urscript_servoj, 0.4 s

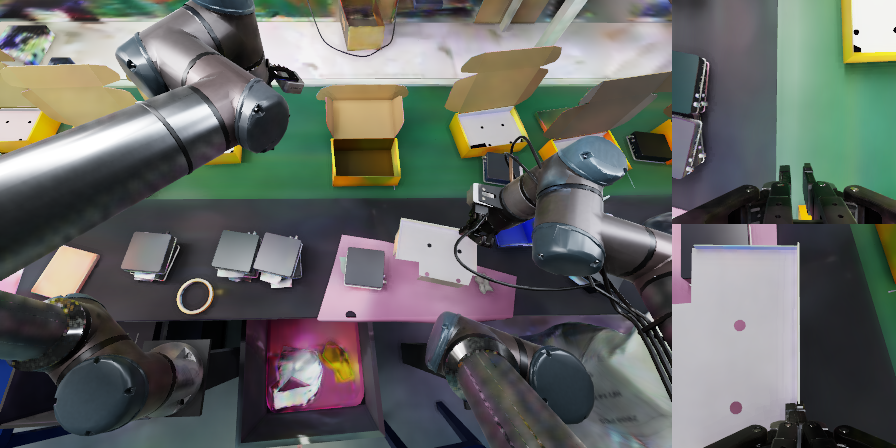R joints 68 -115 140 -113 -81 81, 314 -327 128, 3 14 -99, 98 -22 0, 2. L joints 50 -82 96 -104 -89 51, 501 143 232, 1 0 -100, 100 0 1, 12. Camera 80 1 750, 38 -2 -92, -2 -100 1
servoj([1.1816, -2.0067, 2.4408, -1.9772, -1.4156, 1.4117]) # right
rq_move(250) # right
servoj([0.8709, -1.4301, 1.6798, -1.8185, -1.5556, 0.8822]) # left
rq_move(219) # left

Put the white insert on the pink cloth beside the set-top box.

servoj([0.9982, -2.1234, 2.6663, -2.0586, -1.4120, 1.2666]) # right
rq_move(254) # right
